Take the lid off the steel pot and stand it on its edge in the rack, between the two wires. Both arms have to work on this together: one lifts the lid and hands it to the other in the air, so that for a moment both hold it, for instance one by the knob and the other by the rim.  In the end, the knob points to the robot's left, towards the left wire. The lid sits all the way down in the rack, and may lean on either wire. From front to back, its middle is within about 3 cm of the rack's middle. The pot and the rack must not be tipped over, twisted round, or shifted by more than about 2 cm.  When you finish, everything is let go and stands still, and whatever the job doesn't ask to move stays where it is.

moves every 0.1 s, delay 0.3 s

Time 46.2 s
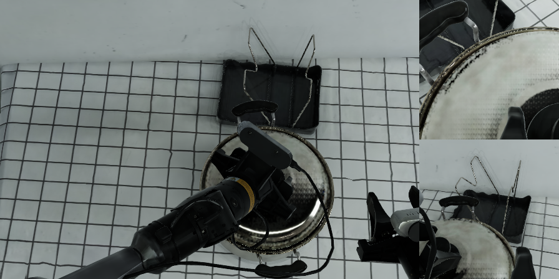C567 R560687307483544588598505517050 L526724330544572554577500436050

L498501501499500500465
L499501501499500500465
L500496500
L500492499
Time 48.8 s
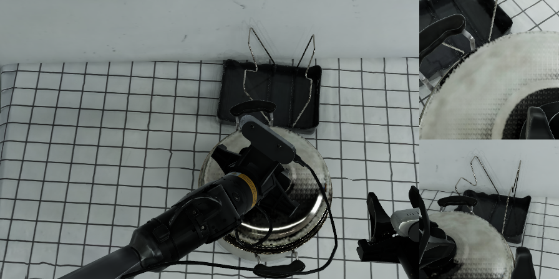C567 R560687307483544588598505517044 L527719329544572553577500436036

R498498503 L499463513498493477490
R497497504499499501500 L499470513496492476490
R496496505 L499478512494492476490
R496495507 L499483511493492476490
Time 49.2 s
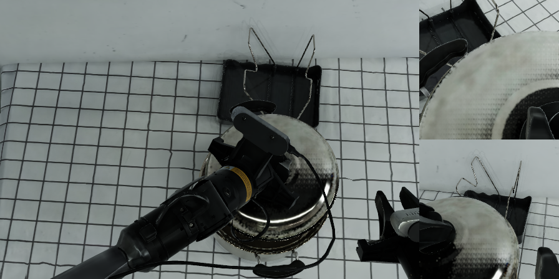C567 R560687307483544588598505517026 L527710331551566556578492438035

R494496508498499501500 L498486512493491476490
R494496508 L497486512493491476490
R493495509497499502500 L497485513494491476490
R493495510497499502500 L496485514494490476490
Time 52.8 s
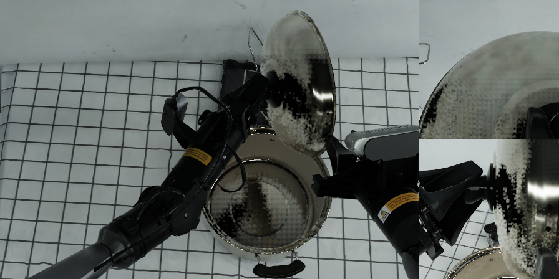C567 R543679324472551581596516523026 L519691351552508585516401499035

R498499514
R498499512
R498498510
R498499509
R498500509
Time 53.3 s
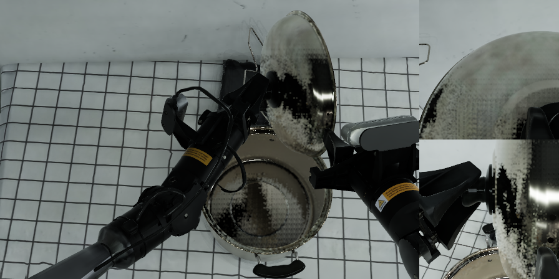C567 R543680327472553580596516524026 L519691351552508585517401498035

R497500509
R498501509
R498500507
R499499504
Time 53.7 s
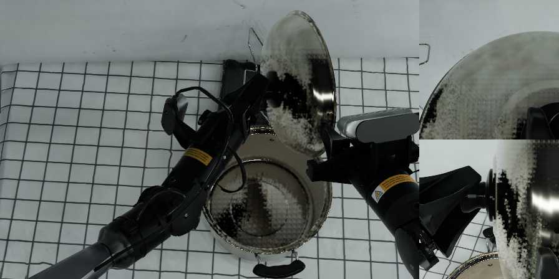C567 R542681329471553580596516524026 L519691351552508585517401498035

R500499503
R500499503
R500499503501500500475
R500499503501500500475
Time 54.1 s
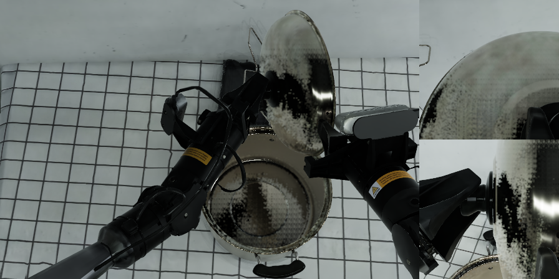C567 R542681330471553580596516524026 L518691352552508585517401499035

R500499503501500500488
hold
L501499499
hold
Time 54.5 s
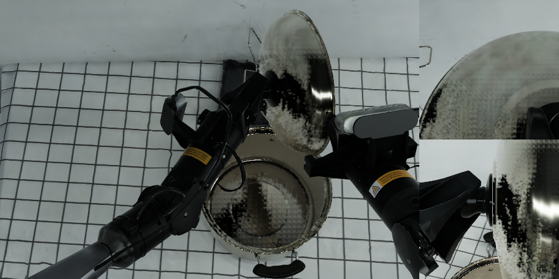C567 R541681331471552580596516525002 L518691352552508585517401499036

L502499499
L502499499
L502499498
L502499499
L501499499
L501499499
L501500499
L502500499
L501500499500501500527
L501500499500501500527
L501500499500501500522
R500497497 L497503503
R500496497 L496504503
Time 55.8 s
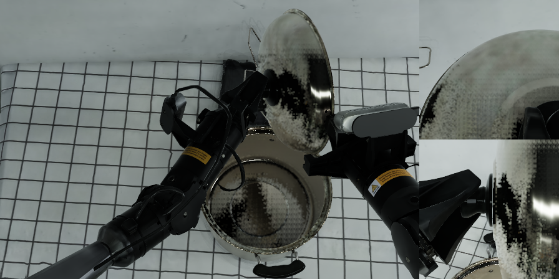C567 R541682332471552580596515525002 L519691352552507585516401498048

R500496497 L496504503
R500496497 L497503503
R501496503500502500499 L491503498
R501496509499505500499 L487502492
R503497520496510499499 L480502483
R503499529494513498499 L475503478
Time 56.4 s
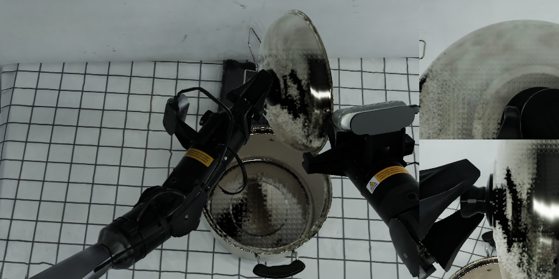C567 R541682332471553580596515524002 L519690351554507584516401498061

R505505535491515498499 L472504476499499501506
R506508536490515498499 L472504475499499501506
R507514536489514499499 L473504474500499501505
R507517535489513499499 L475505475
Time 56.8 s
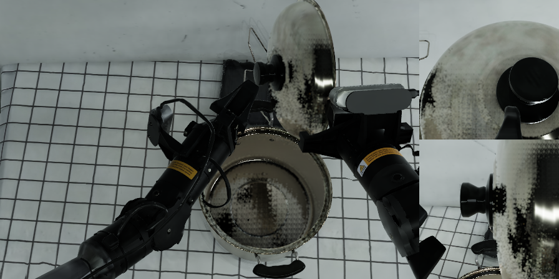C567 R542682339480557580598515513002 L513689345553507584516401498062

R506513524492509499499 L483506483
R507514519492507499499 L488506488
R507513516493506500499 L491506491
R507512516493506500499 L491506492
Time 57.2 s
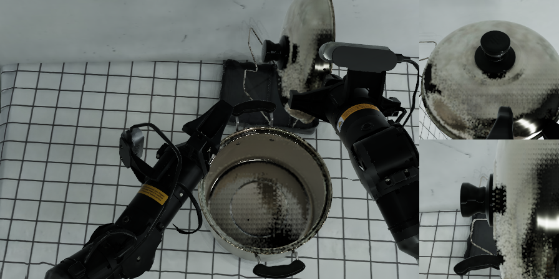C567 R542687350492566575599514498002 L504687337553506584516401497068

R505512514493505501499 L492507493
R503509509495504501499 L494507495
R503507506496503501499 L496508497
R502506505496502500499 L498508499
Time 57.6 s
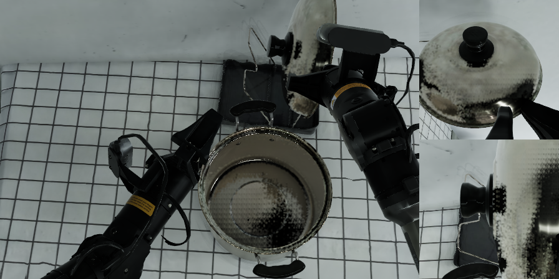C567 R544692356497571570599513491002 L501687333553506584515401497068

R502506505496502500499 L499508500
R502506505496502500499 L499507500
R503507504496502501499 L499507500
R503506504496502501499 L499507500
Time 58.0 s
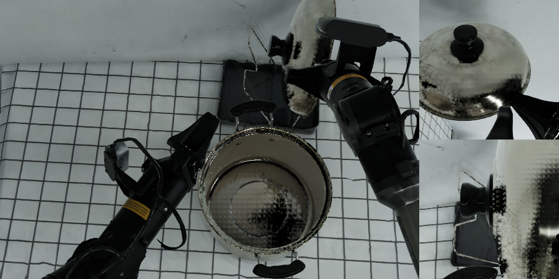C567 R544695359498574567598513488002 L500687332553506584515401497068

R503504502497501500499 L500505500
R502501501 L500503501
L500502501
R502499500 L500502501
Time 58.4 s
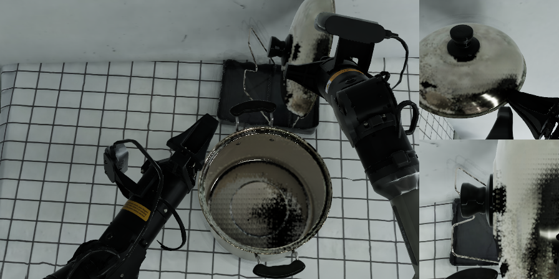C567 R544697360499577564598513486002 L500688332553506585516401497068

R502499499
R502499499
R502500499
hold
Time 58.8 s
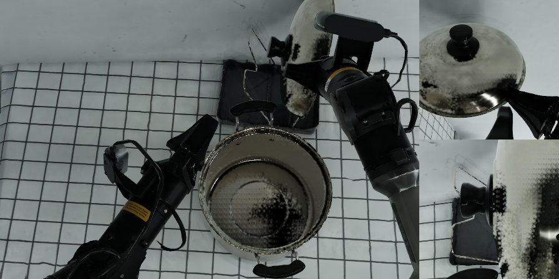C567 R544697361499577564598513486002 L500688332553506585516401497068

hold
hold
hold
hold
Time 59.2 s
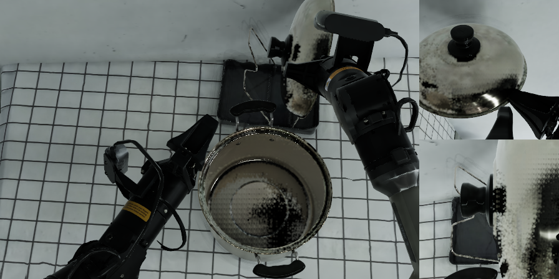C567 R544697360499577564598513486002 L500688332553507585516401498068

R502514502499500501499
R502529505498499501499
R501541506498498501499
R499543506498498501499
R497538506
R496527505
R495520504501499502499
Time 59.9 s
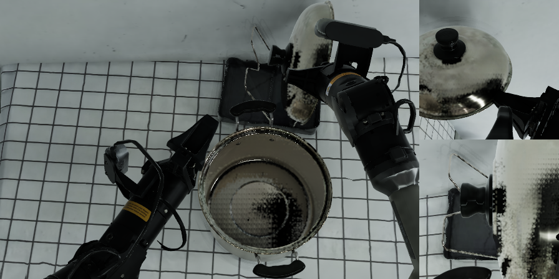C567 R545706361498579561598513486002 L500688332553507585516401498068

R495515504
R495513504
R495512503
R495511502
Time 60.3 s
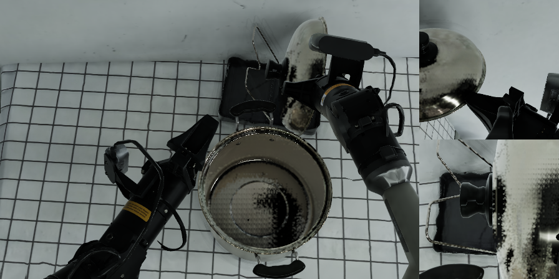C567 R545716362497580559598512487002 L500688332553507585516401498068

R496507502
R496506502
R495506502
R495508502
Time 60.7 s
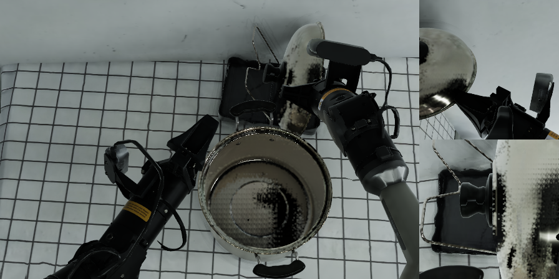C567 R545720362497580559598513487002 L500688332553507585516401498068

R495508501
R495507501
R495505500
R495505499
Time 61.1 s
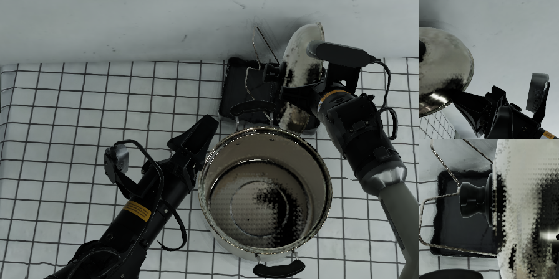C567 R545721363497580560598514487002 L500688332553507585516401498068

R496505499
R496505499
R497504499
R497503499
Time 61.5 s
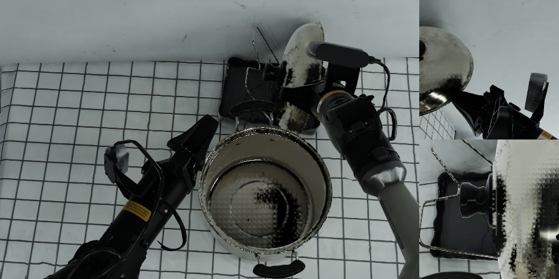C567 R545721363497579561598514487002 L500688332553507585516401498068

R498503499
R498503499
R498503499
R499502499
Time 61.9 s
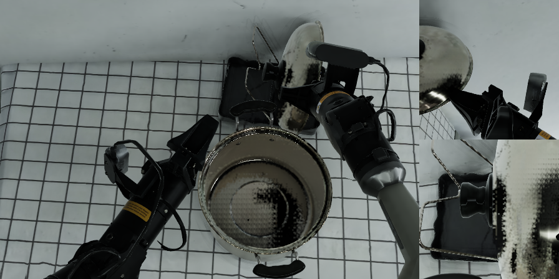C567 R545722363497579562598514487002 L500688332553507585516401498068

R499502499
R499502499
R499502499
R499502499
R499502499
R499502499
R500502499
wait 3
R500501499499500500540
R500501499499500500540
R501500500500500500540
R504499500500500499524
R504498501500500499511
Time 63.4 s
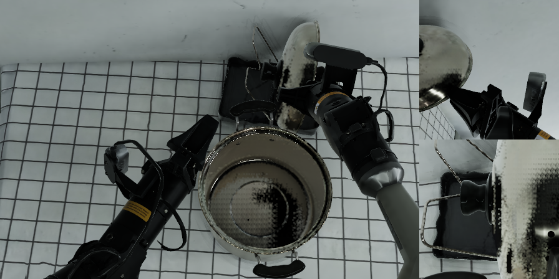C567 R543722363496579561598515488022 L500688332553507585516401498068

R503497501
R502497501
R502497501
R502497501
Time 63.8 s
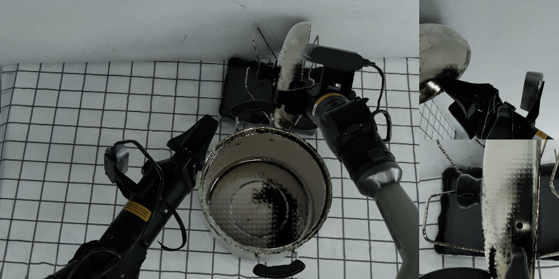C567 R543723363496580561598515488056 L500688332553507585516401498068

R502485498503500500500
R501474495504500500500
R501465491505501500506
R501460490506501499506
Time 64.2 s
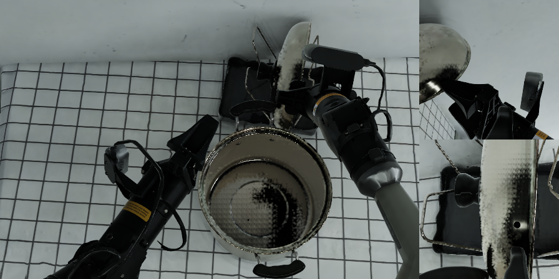C567 R543723362496580560598514488056 L500688332553507585516401498068

R501470493505500499500
R499483496503500500500
R499492498
R498495498
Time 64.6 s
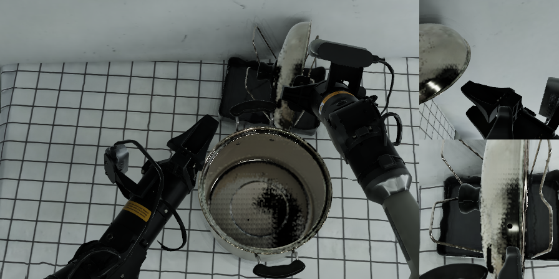C567 R545714361497577563598514487061 L500688332553507585516401498068

R498494498
R498495499
R499495499
R499496499
R500497500
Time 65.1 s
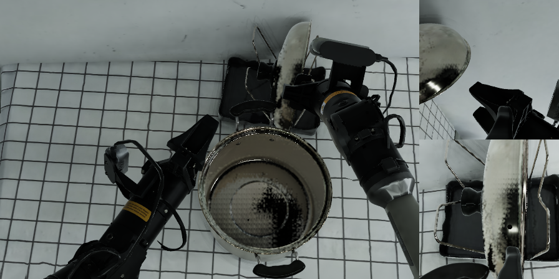C567 R545712360497577564598514488061 L500688332553507585516401498068

hold
hold
hold
hold
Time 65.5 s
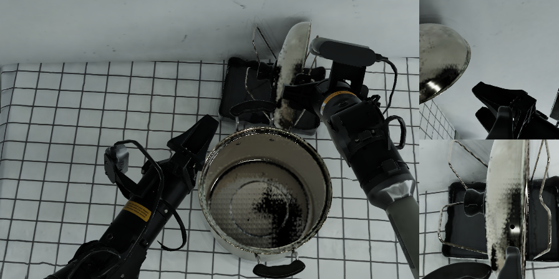C567 R544711360497576565598515488061 L500688332553507585516401498068

R501510501499500501460
R503519503497500502460
R503533506495501504473
R504544509494501506492
R503546509493500505500
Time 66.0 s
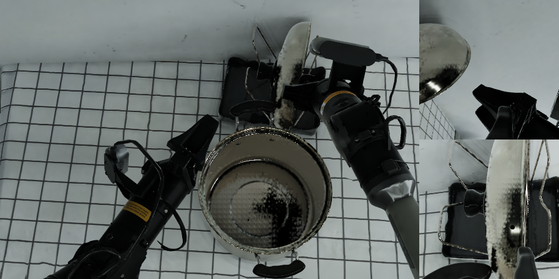C567 R544711360497576565598515488038 L500688332553507585516401498068

R501542512495500503500
R499534514497500502500
R499528514
R500525513
